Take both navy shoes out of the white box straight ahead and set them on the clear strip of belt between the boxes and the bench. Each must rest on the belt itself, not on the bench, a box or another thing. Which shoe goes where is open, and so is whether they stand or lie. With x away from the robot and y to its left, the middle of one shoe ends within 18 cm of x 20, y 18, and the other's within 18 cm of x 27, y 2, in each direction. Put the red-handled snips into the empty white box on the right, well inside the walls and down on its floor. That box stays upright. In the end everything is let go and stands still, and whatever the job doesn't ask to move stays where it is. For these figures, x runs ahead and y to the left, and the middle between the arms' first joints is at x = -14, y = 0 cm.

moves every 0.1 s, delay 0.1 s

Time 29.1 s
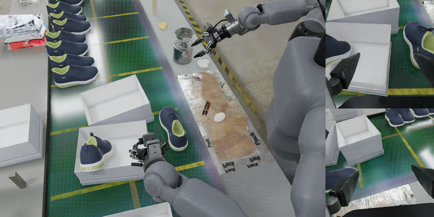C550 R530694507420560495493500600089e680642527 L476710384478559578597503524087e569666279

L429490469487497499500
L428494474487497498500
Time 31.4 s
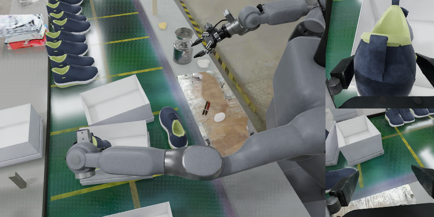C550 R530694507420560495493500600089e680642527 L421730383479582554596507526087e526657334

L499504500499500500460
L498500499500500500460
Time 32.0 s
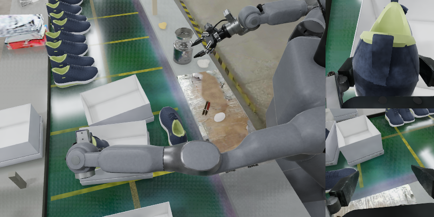C550 R530694507420560495493500600089e680642527 L421731383479582554596507526077e526657337

hold
hold
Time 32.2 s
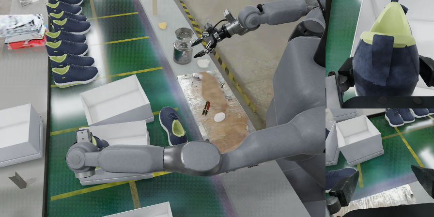C550 R530694507420560495493500600089e680642527 L421731383479582553596507526076e526657337

hold
L500497499
L500494500
L504489500
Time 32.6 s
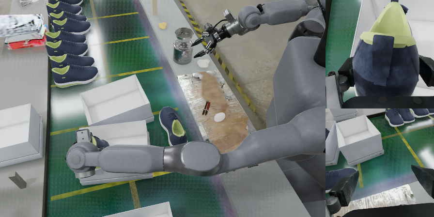C550 R530694507420560495493500600089e680642527 L421731383479582553596507526076e526657336

L508485501501501500490
L515485505501503499460
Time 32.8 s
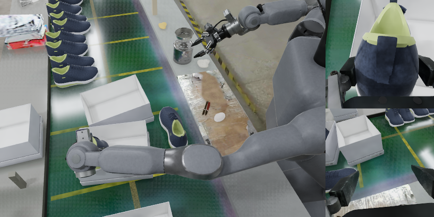C550 R530694507420560495493500600089e680642527 L422729382479583552596507527072e526657333

L521486509501504498460
L524487510502504499460
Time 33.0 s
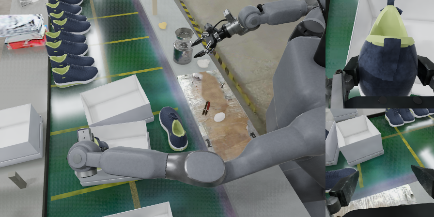C550 R530694507420560495493500600089e680642527 L425728382481583553596505526068e528658327

L524487510502504499460
L520487509502504499460
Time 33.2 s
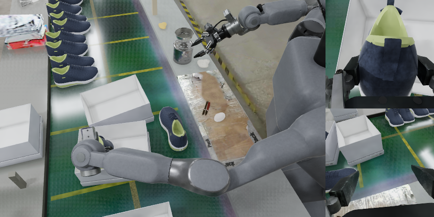C550 R530694507420560495493500600089e680642527 L430727382484583553597504524068e530659322

L517487511502504499490
L509490507
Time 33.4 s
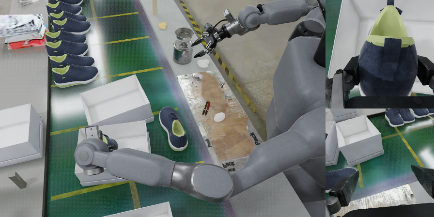C550 R530694507420560495493500600089e680642527 L434725383486583554598503522068e531659319

L503492505
L500493504
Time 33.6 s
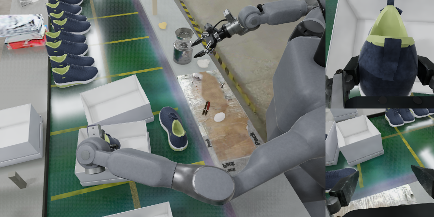C550 R530694507420560495493500600089e680642527 L436725384487583554598502521068e532659318

L500493504
L500493504
L499493504
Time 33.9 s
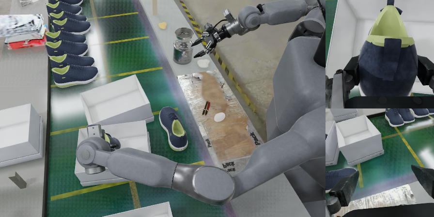C550 R530694507420560495493500600089e680642527 L436725384487583554598502521068e532659318

L499495502
L499496502
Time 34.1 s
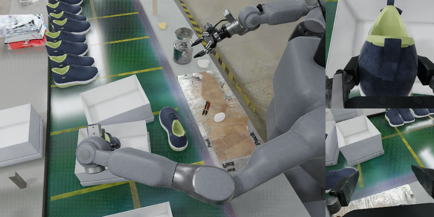C550 R530694507420560495493500600089e680642527 L436724385487583555598502521068e532659318

L500498501
hold
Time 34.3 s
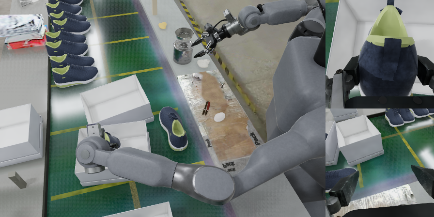C550 R530694507420560495493500600089e680642527 L436723385487582555598502521068e532659318

hold
hold
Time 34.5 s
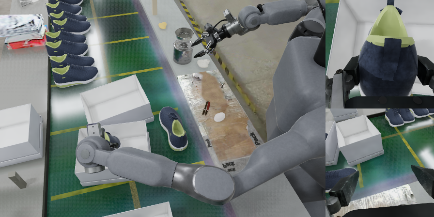C550 R530694507420560495493500600089e680642527 L436723385487582555598502520068e532659318

hold
L500504500
L500508500
L500512500
L500513500
